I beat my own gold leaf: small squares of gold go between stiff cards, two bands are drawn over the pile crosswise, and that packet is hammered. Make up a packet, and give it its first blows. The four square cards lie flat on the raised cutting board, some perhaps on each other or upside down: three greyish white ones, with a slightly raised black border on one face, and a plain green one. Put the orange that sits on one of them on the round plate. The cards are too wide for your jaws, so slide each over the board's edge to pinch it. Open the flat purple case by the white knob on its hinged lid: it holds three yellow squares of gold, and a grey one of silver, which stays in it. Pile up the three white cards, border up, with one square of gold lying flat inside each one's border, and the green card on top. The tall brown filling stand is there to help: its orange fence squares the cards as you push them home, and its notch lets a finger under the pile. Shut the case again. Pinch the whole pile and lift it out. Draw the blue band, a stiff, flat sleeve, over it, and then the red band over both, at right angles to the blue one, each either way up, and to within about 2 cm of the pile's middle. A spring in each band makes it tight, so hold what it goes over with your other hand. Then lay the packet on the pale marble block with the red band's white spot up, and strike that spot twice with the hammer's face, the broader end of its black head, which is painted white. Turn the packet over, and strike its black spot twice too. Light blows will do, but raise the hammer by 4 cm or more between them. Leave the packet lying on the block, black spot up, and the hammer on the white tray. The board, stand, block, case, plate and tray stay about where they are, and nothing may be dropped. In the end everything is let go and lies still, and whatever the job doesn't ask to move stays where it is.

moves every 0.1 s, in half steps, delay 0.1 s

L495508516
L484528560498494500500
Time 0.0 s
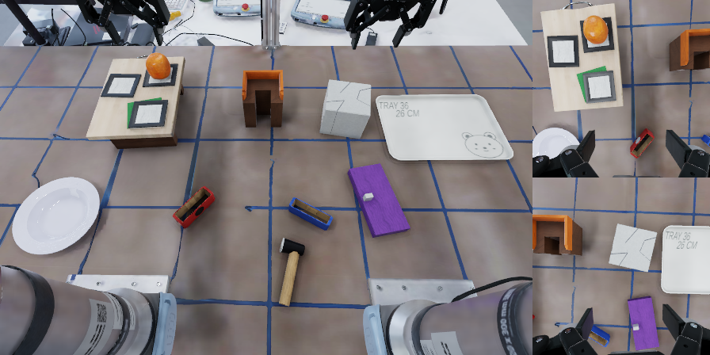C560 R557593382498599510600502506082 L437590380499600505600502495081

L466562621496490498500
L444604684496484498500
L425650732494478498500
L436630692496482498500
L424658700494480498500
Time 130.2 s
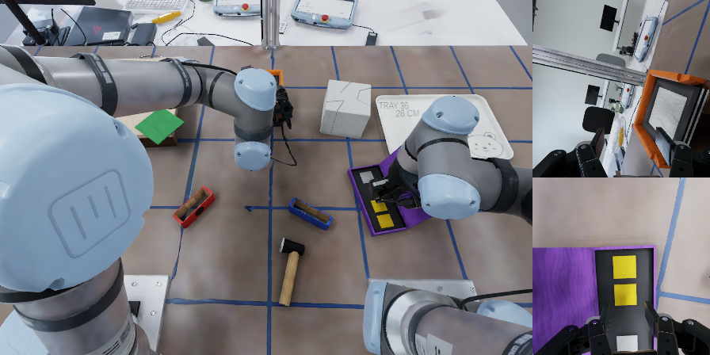C560 R578665329500600500402500482044 L491635409499523597527594478062

L463478525477486471500
L476484515485490479500
L484488509492494488500
L492492506496496494500
L496494506
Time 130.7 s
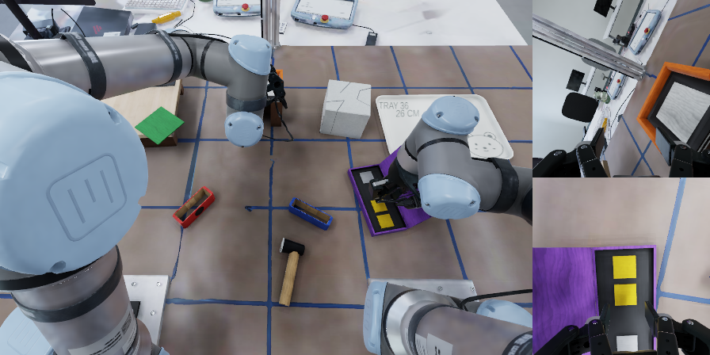C560 R578665329500600500402500482044 L486633413496535594541586470062

L498496504
L498498504
L498498504
hold
hold
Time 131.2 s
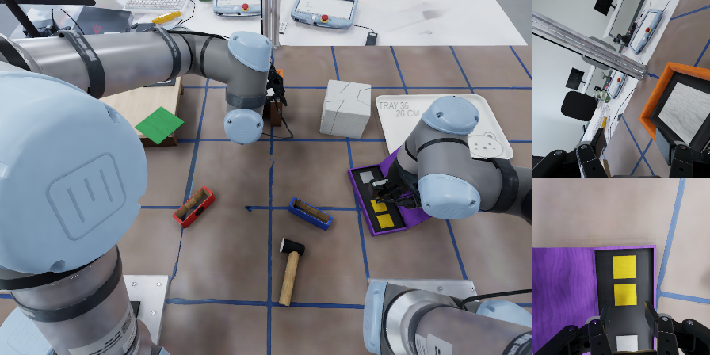C560 R578665329500600500402500482044 L486632413496535594542586470062

hold
hold
L500504498
L500504498
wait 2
L498504504498500498500
L487506520494498494500
L473512541488494488500
L452516568483488479500
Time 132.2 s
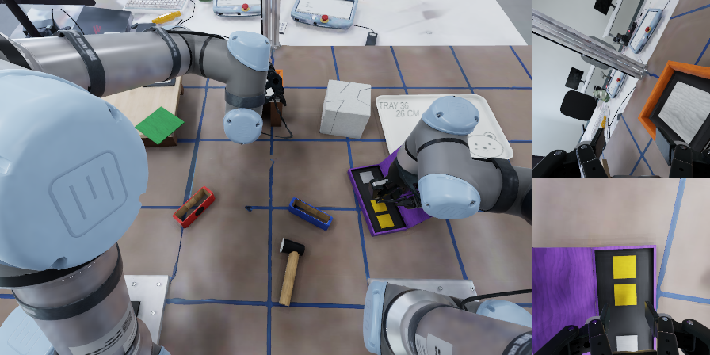C560 R578665329500600500402500482044 L485633414496536593543585469062

L427524592475480469500
L400530609467472461500
L376534620461466453500
L352538621456458445500
L330538617452452438500
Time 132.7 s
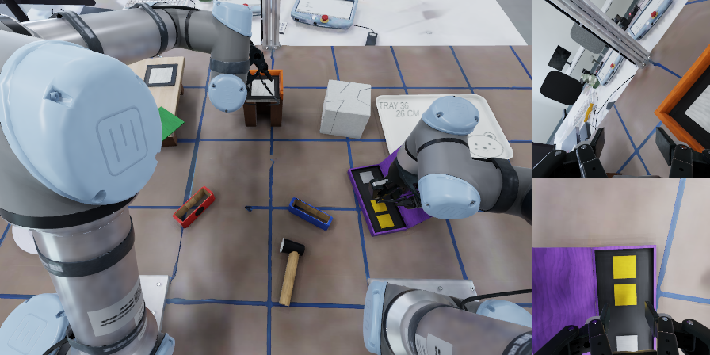C560 R578665329500600500402500482044 L474637427493549587559572464062

L315536604450444434500
L303532590450438430500
L298528570452434430500
L300522552454432431500
L311516534456432435500
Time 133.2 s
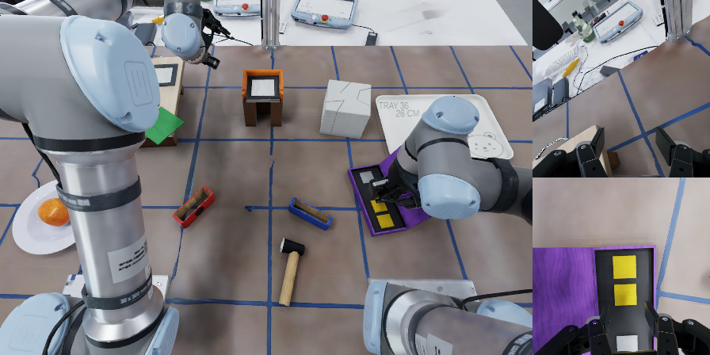C560 R578665329500600500402500482044 L447642443491572569588538471062

L327508518460436441500
L350504507466442449500
L378500500473450457500
L410498497481464469500
L442496496487476480500
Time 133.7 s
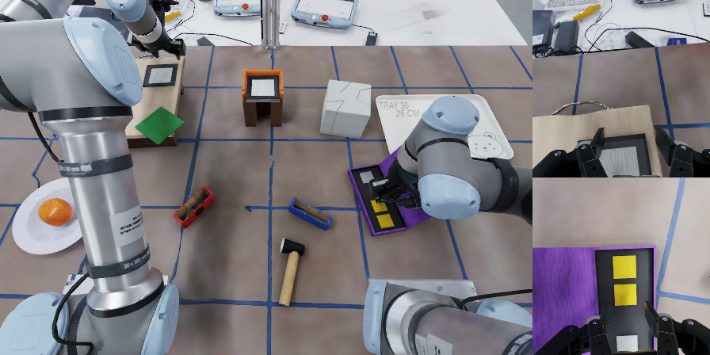C560 R578665329500600500402500482044 L422644446496586551600507497062

L466496497492486488500
L482496499496492494500
L492498500
L496498500
hold
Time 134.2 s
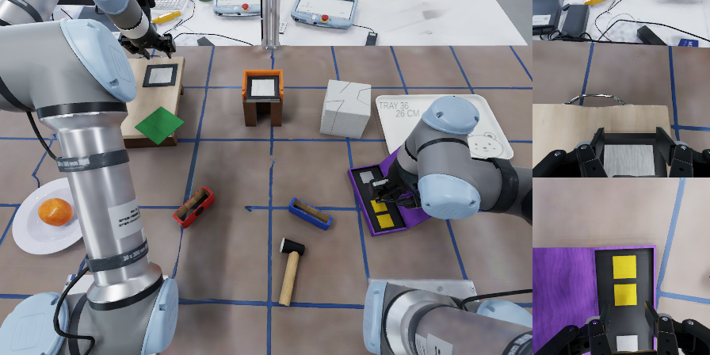C560 R578665329500600500402500482044 L416644445498589546600500504062

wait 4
R500502500
R500506500
R500514500
R500522500
R500520500
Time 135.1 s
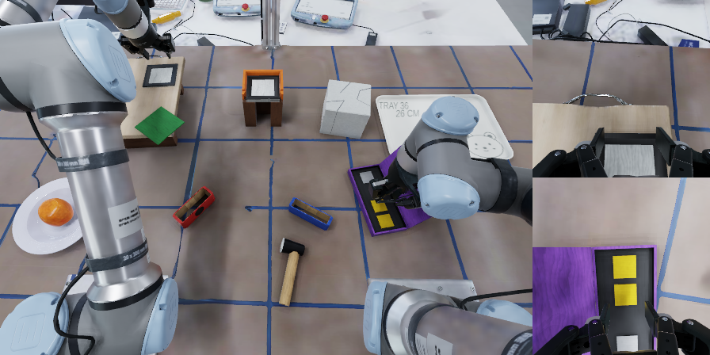C560 R578666329500600500402500482044 L416644445498589546600500505062

R500522500
R500524500
R500524500
R500526500
R500524500
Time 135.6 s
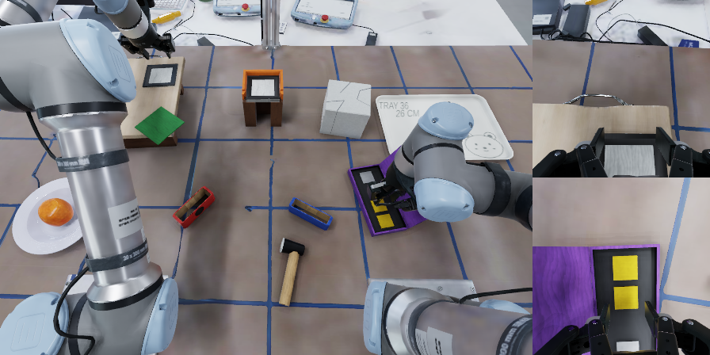C560 R578669329500600500402500482044 L416644445498588547600500505062

R500522500
R500520500
R500516500
R500516498
R498514498
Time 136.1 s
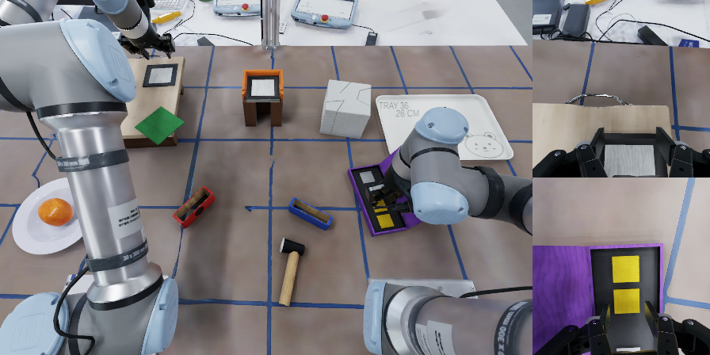C560 R578672329500600500402500482044 L416644445498589546600500505062

R498514498
R500512500
R500512500
R500510500
R500510500
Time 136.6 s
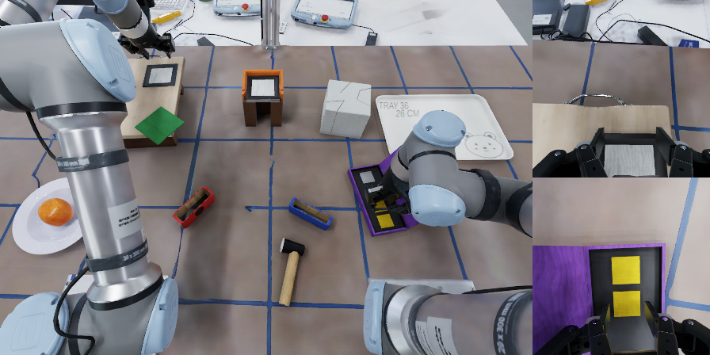C560 R578674329500600500402500482044 L416644445498588547600500505062

R500510498
R500508498
R500508498
R500508500
R500510500
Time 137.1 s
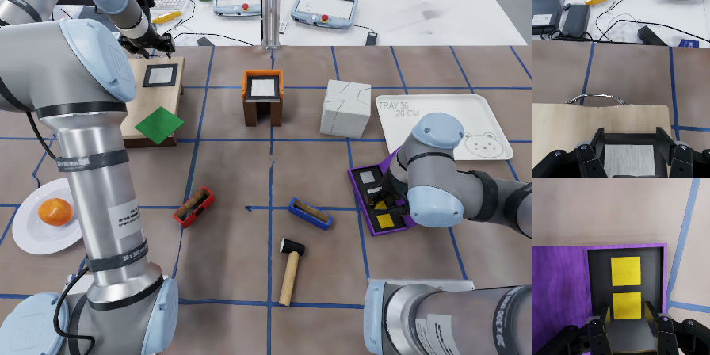C560 R578675329500600500402500482044 L416644445498588547600500505062

R500508500
R500508500
R500508498
R500506498
R500506498
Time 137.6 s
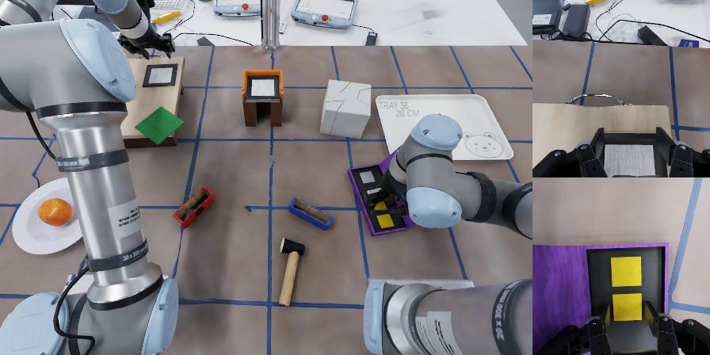C560 R578676329500600500402500482044 L416644445498589546600500505062

R500506500
R500504500
hold
hold
hold
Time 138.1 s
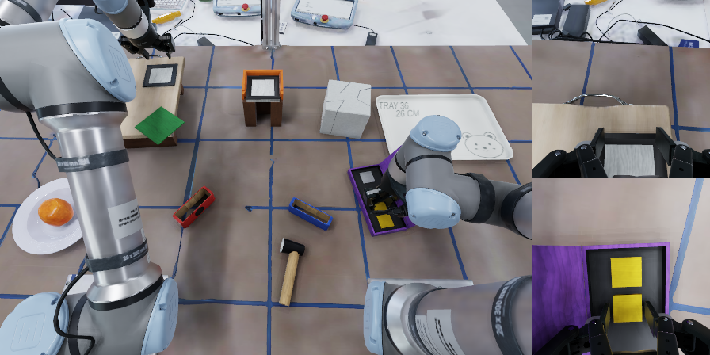C560 R578677329500600500402500482044 L416644445498589546600500505062

hold
R500500498500500500487
R500500500500500500487
R500500500500500500487
hold
R500500500500500500494
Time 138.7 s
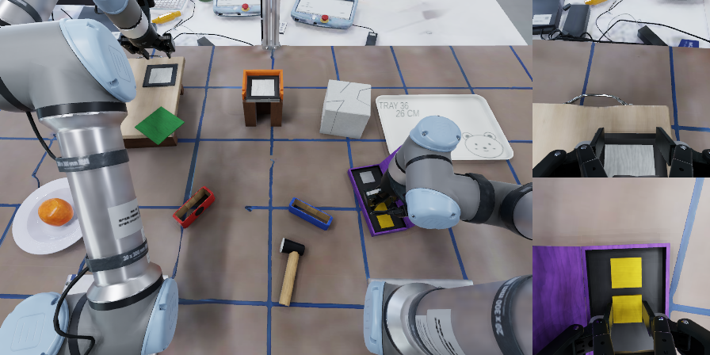C560 R578677329500600500402500482036 L416644445498589546600500505062

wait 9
R500496500
R500492500
R500482500500500500465
R500474500
R500466502
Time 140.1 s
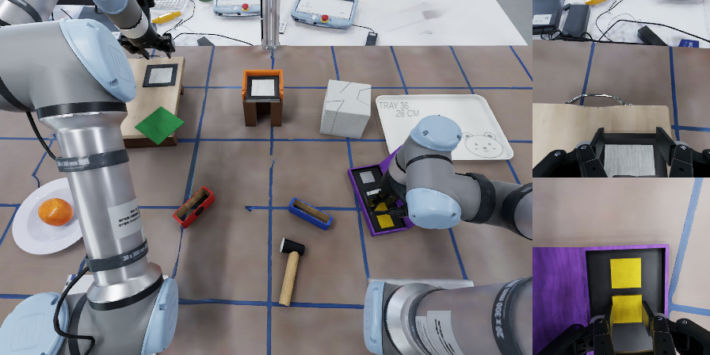C560 R578677329500600500402500482036 L416644445498589546600500505062

R500462502
R498458502
R496456500
R494458500
R492458500
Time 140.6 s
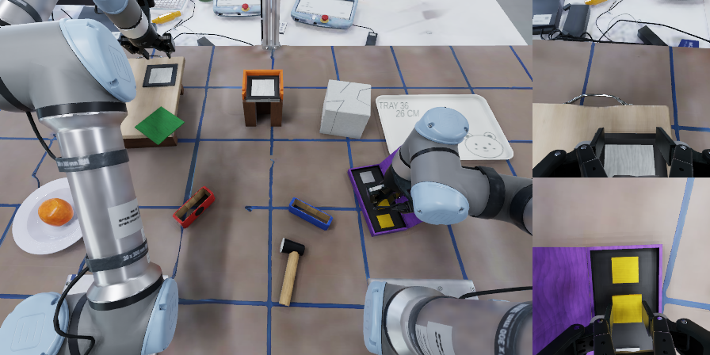C560 R578671329500600500402500482036 L416644445498589546600500505062

R492466500
R494472500
R496480500
R498488500
R498492502
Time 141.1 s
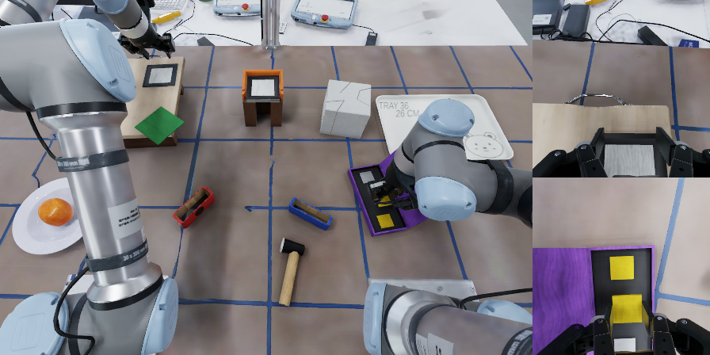C560 R577667329500600500402500482036 L416644445498589546600500505062

R498496502
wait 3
R500496506
R497488522
R492476548
R483462580500502500490
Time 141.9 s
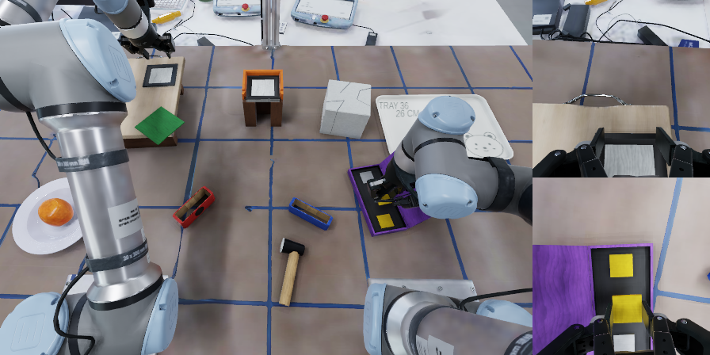C560 R576665330500600500402500482036 L416644445498589546600500505062

R474446613500504500490
R459434645500506500490
R444426672500508500490
R426420694498510500490
R403420711498510500490
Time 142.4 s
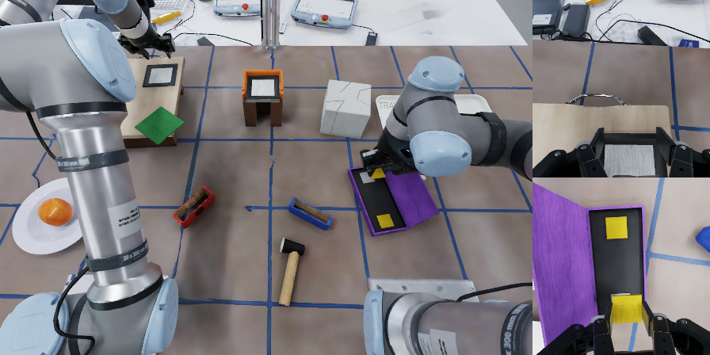C560 R572657348500600501401500485036 L416644445498589546600500505062

R381422720498512500490
R401442669500508500490
R385446668500510500490
R365452666500510500490
R338454675500510500490
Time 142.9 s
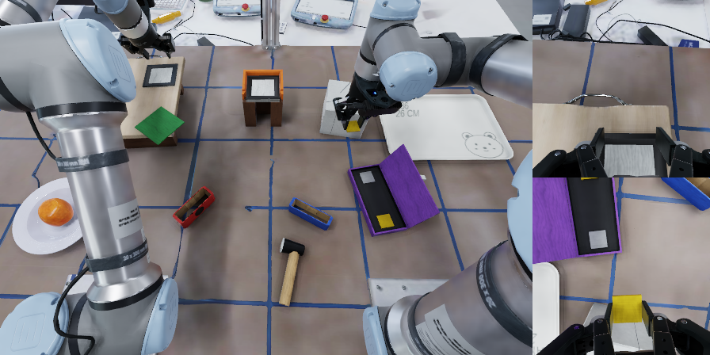C560 R557646377500600500401500490036 L416644445498589547600500505062

R314460674500510500490
R352472631500508500490
R342480619500508500490
R337486607500508500490
R323492600500510500490
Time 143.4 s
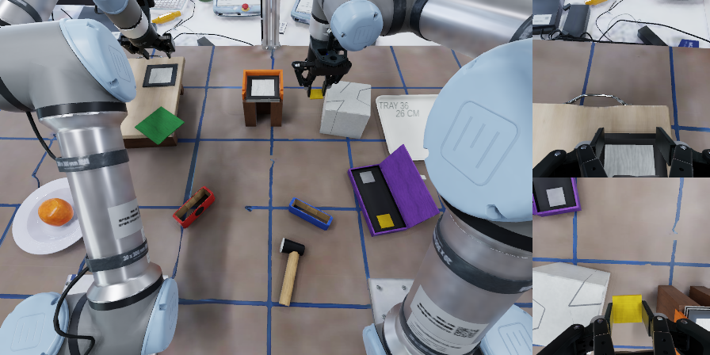C560 R533640400500600500400500495036 L416644445498588547600500505062

R319496590500510500490
R326500574498508500490
R344504557498508500490
R371508540
R405508527
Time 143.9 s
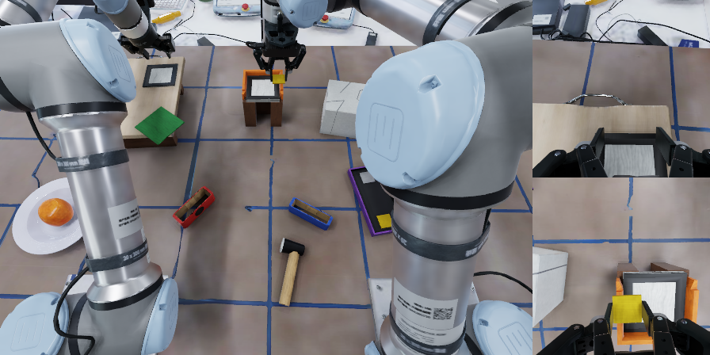C560 R508638413500600500400500499036 L416644445498588547600500505062

R439508516
R466506509
R482506503
R492504502
R498504500
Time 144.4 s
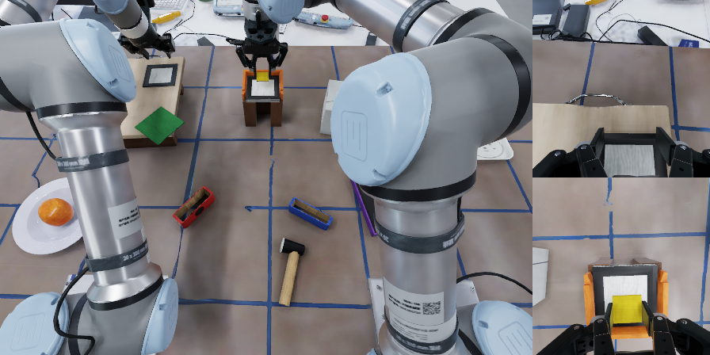C560 R498639416500600500400500500036 L416644445498588547600500505062

hold
hold
hold
hold
hold
hold
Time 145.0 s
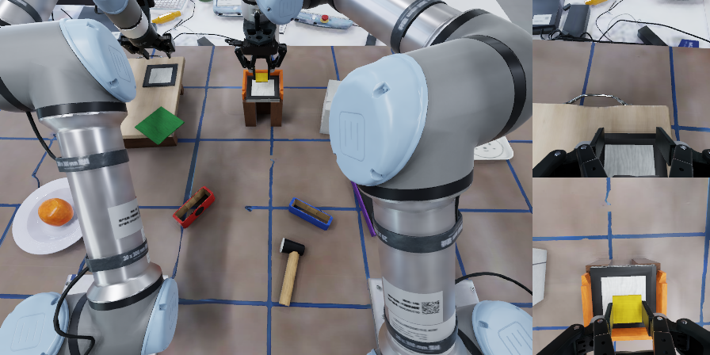C560 R498640415500600499400500500036 L416644445498588547600500505062

hold
R500496502
R498496502
hold
hold
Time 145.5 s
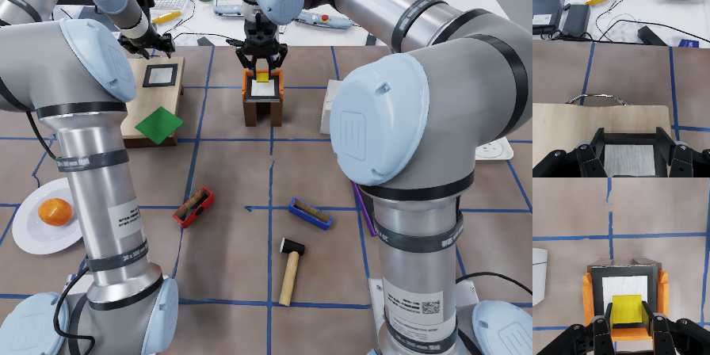C560 R498640415500600499400500500036 L416644445498588547600500505062

hold
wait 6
R502506498
R502508500
R502516500
R504524502
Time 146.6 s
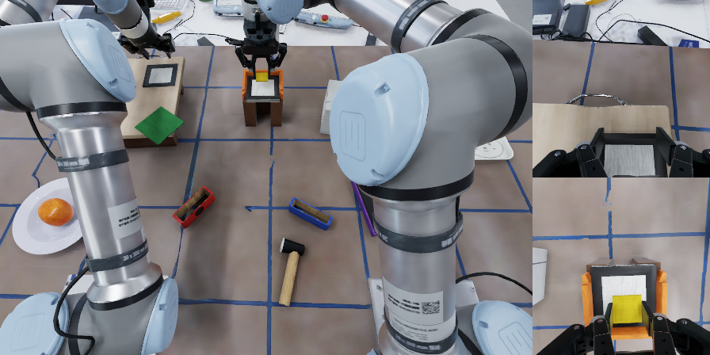C560 R498639416500600500400500500036 L416644445498588547600500505062

R504530502
R504536502
R504538502
R502538502
R502532502
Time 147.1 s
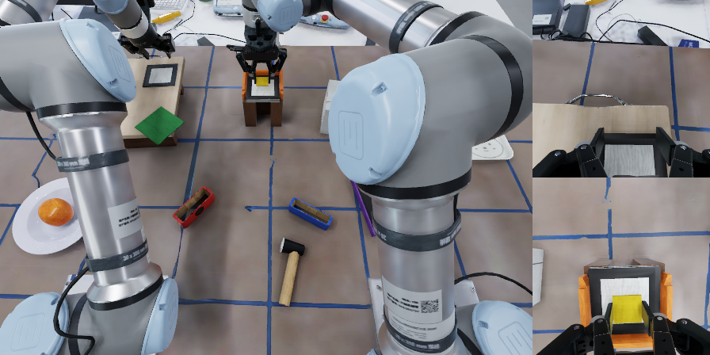C560 R498644416500600500400500501036 L416644445498588547600500505062

R502528502
R502522502
R502516502
R502512502
R502508500
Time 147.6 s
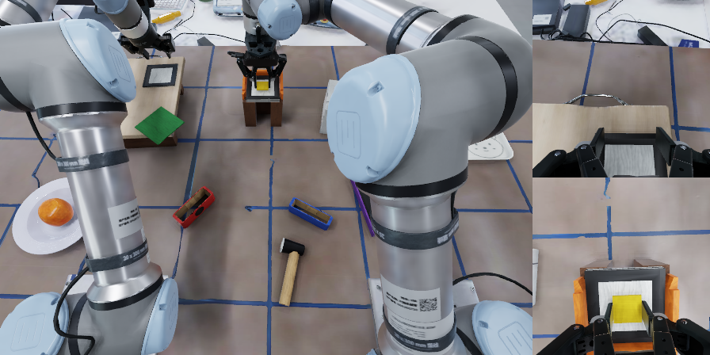C560 R498648416500600500400500501036 L416644445498588547600500505062

R502506500
R502504500
R502502502502502500514
R502500502502502500509
R502500502502502500509
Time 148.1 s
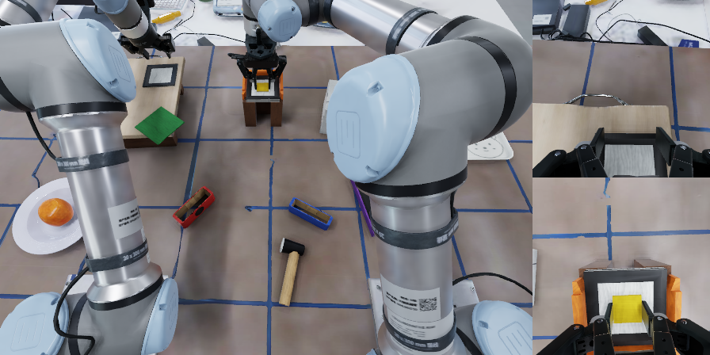C560 R498649416500600500400500501036 L416644445498588547600500505062

R502498500500500500509
R502498500500500500509
hold
hold
hold
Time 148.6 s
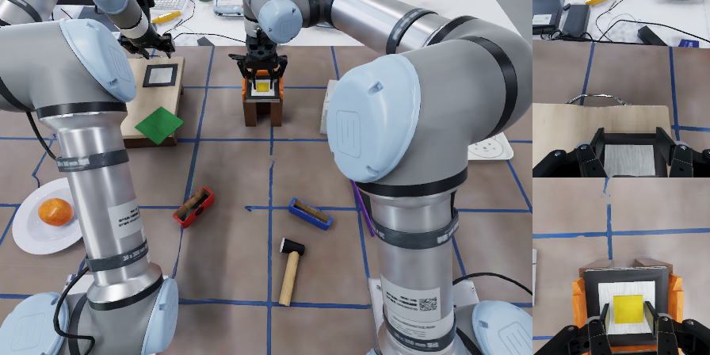C560 R498649416500600500400500501044 L416644445498588547600500505062

hold
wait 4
R500498500
R500494500
R500486500
R500478500
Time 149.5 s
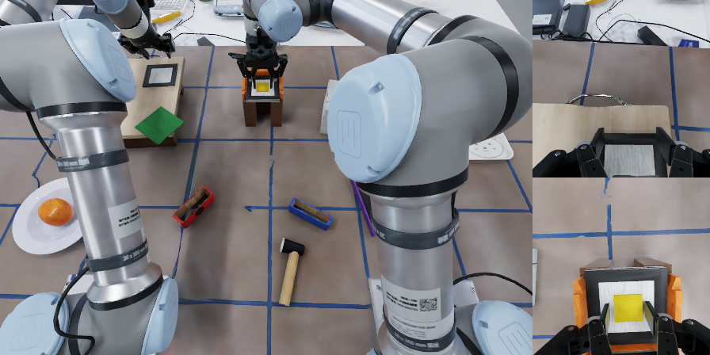C560 R498648416500600500400500501044 L416644445498588547600500505062

R500470500
R500464500
R500462500
R500460500
R500460500
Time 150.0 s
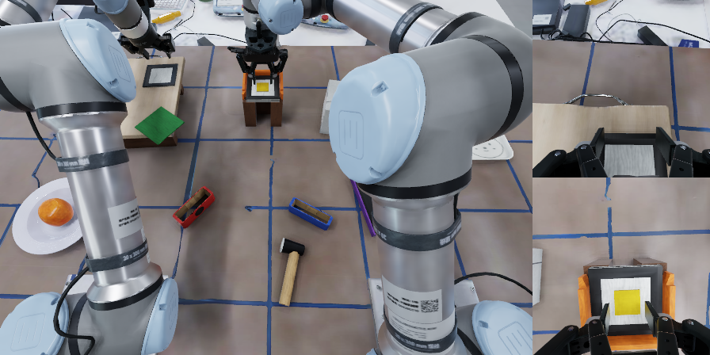C560 R498644416500600500400500501044 L416644445498588547600500505062

R500460500
R500468500
R500474498
R500484498
R500490498
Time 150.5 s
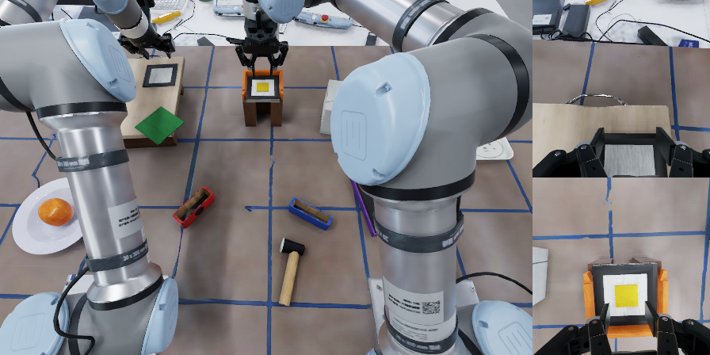C560 R498639416500600500400500501044 L416644445498588547600500505062

R500494500
hold
hold
hold
hold
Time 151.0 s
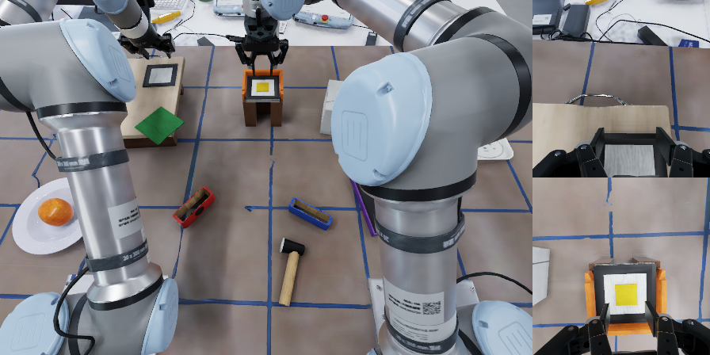C560 R498637416500600500400500501044 L416644445498588547600500505062

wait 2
R506502498
R522498495
R546494487
R579490479500498500500
R611484466500496500500
R642482451500494500500
R668484431500492500500
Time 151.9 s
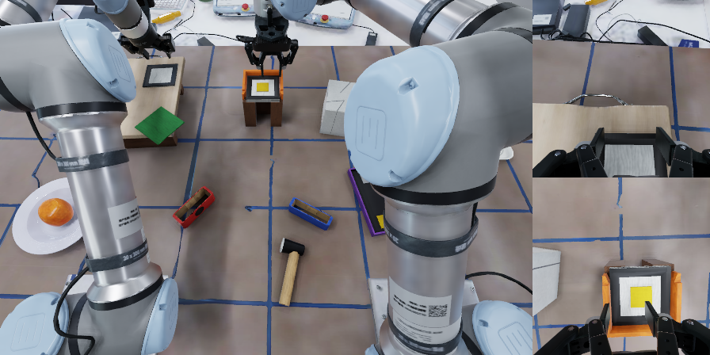C560 R506636414500600500400500500044 L416644445498588547600500505062

R689486410500492500500
R704494386500490500500
R711502361500490500500
R711514337500490500500
R658516367500492500500
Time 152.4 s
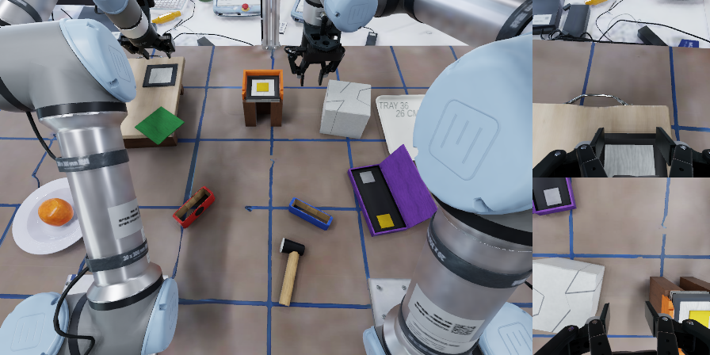C560 R535634400500600500400500496044 L416644445498588547600500505062

R653526349500492500500
R645538333500492500500
R648552305500490500500
R615544342500492500500
R608556327500492500500
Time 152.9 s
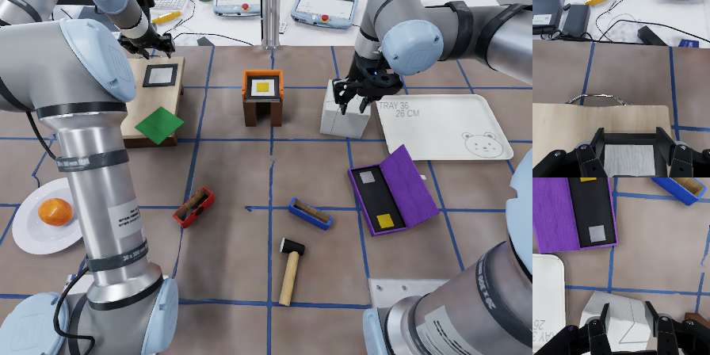C560 R559638376500600500400500492044 L416644445498588547600500505062

R596568317500492500500
R590582299500490500500
R581594288500490500500
R565600292500490500500
R550602304500492500500
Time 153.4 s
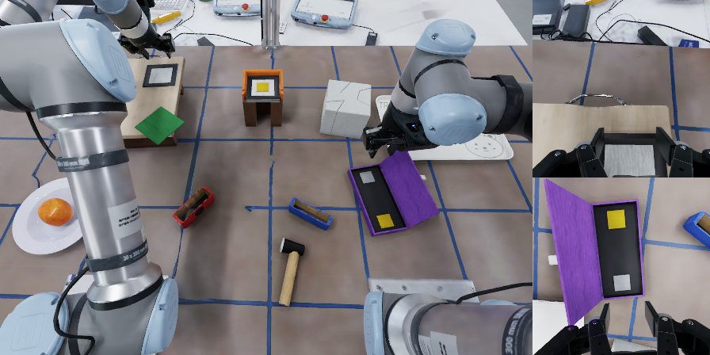C560 R574648348500600500401500487044 L416644445498588547600500505062

R536598325500492500500
R523588351500494500500
R514574380
R507556412
R504538444
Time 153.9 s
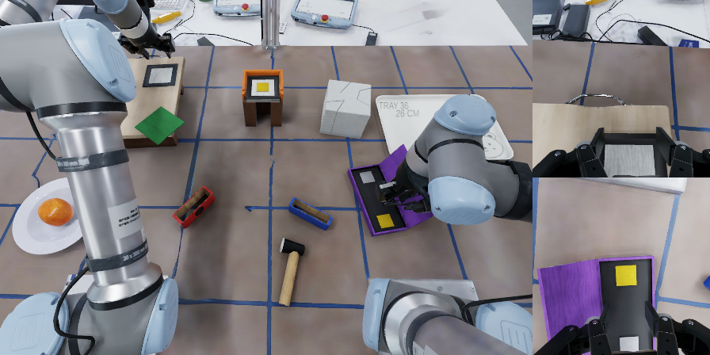C560 R580661323500600500401500483044 L416644445498588547600500505062

R501522468
R501512482
R500506492
R500504496
R500504498
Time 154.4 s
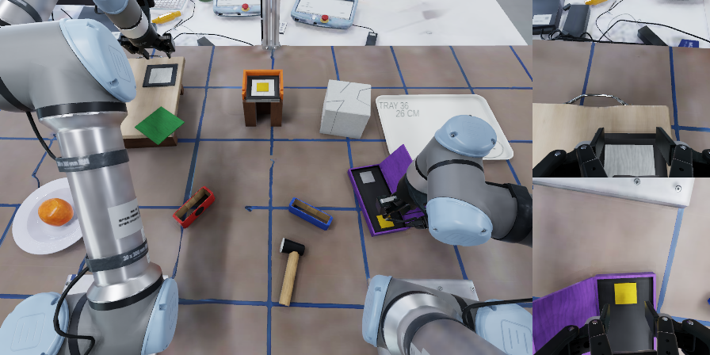C560 R580665318500600500401500483044 L416644445498588547600500505062

hold
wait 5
L500502502
L500504504
L500512508
L500520514
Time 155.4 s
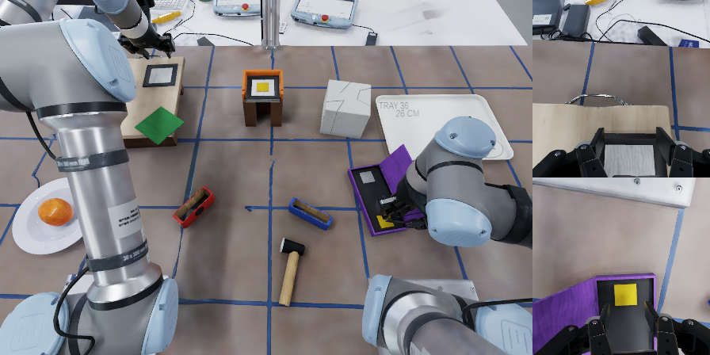C560 R580665318500600500401500483044 L416644445498588547600500505062

L499528518
L499532520
L499534522
L501534522
L501530518
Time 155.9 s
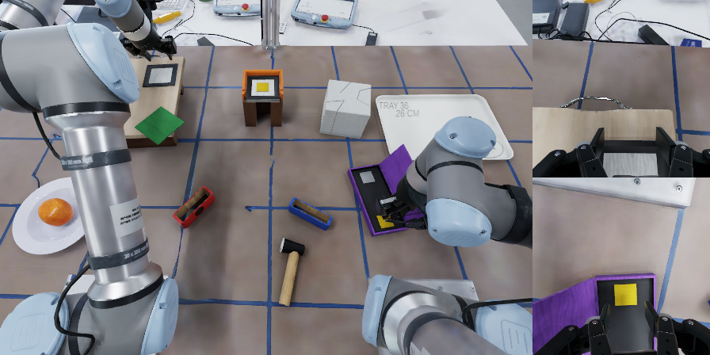C560 R580665318500600500401500483044 L416648448498589546600500505062

L502528514
L500524510
L500520506
L500514500
L500510496
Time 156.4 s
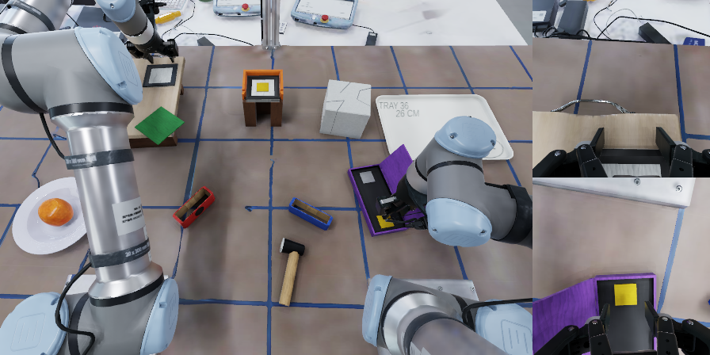C560 R580665318500600500401500483044 L416651450498588547600500505062

L500508492
L500504490
L500498490
L500496492
L502496490500506500500
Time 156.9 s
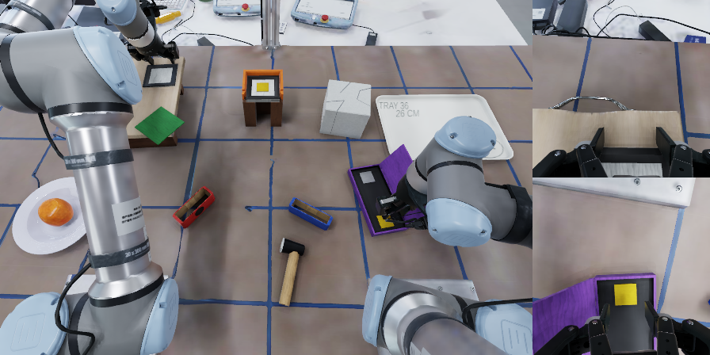C560 R580665318500600500401500483044 L416653449498589546600500505062

L502496488500512500500
L507496482500522500500
L507496478500530500500
L509496470500542500500
L509496464500550500500
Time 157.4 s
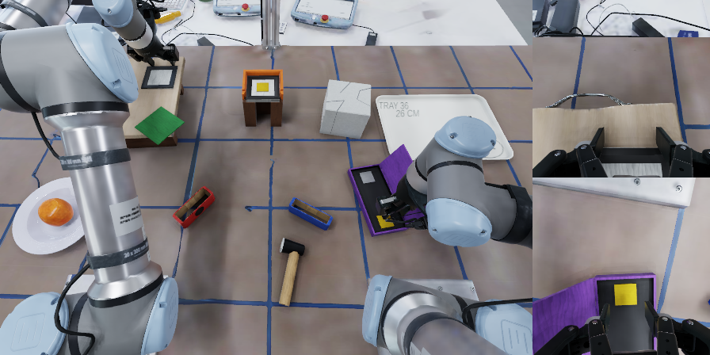C560 R580665318500600500401500483044 L417653447501589546600500497062

L507496458500556500500
L505496456502558498500
L503496454502560498500
L501496454502560498500
L499496454500560500500
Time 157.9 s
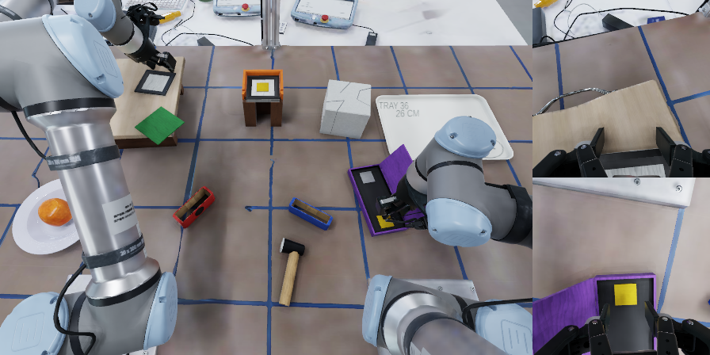C560 R580665318500600500401500483044 L418653441515589544595500469062

L495496454500562500500
L493496454500562500500
L489496454500562500500
L485498456500558500500
L483502455500554498500
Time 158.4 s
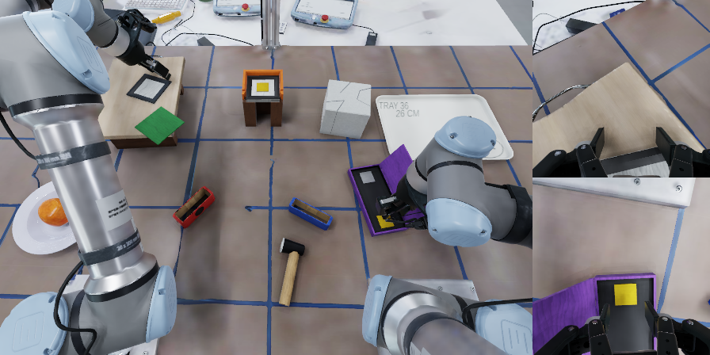C560 R580665318500600500401500483044 L417652434528589537580500441062

L479502459500544498500
L475502463500534498500
L471502467500522500500
L469502467500514500500
L467502469500508500500
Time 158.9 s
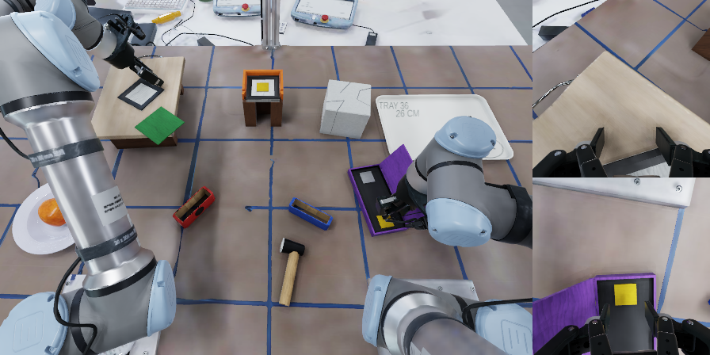C560 R580665318500600500401500483044 L414652428535588530566499425062

L467496471
L467496471
L467496473
L467496473
L467496473
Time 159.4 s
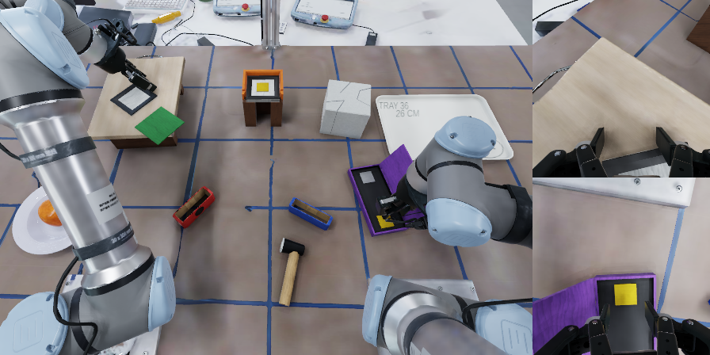C560 R580665318500600500401500483044 L409653424536589529564499423062

L475496479
L475496481
L477496481
L479498483
L479498483
